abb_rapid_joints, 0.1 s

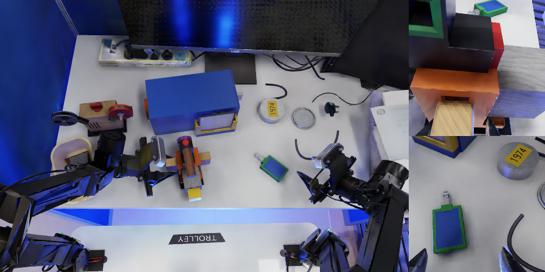R joints -40 58 31 -50 -55 -73, 214 -302 102, 61 54 -59, 64 -76 -4, 60. L joints -23 88 27 18 51 32, 234 61 54, 10 -89 -45, -98 -17 11, 38. Camera 7 -2 856, 37 -3 -93, -2 -100 3
T_ROB_R: MoveAbsJ [-40.3,57.8,31.1,-50.1,-54.8,-73.1], vmax, fine, tool0;
T_ROB_R: g_MoveTo 59.5;
T_ROB_L: MoveAbsJ [-23.3,88.2,26.9,17.5,50.5,31.8], vmax, fine, tool0;
T_ROB_L: g_MoveTo 38.0;

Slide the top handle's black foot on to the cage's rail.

T_ROB_R: MoveAbsJ [-41.3,63.9,26.6,-44.7,-57.8,-81.5], vmax, fine, tool0;
T_ROB_R: g_MoveTo 64.7;
T_ROB_L: MoveAbsJ [-23.1,87.4,27.2,18.1,49.0,32.4], vmax, fine, tool0;
T_ROB_L: g_MoveTo 40.2;
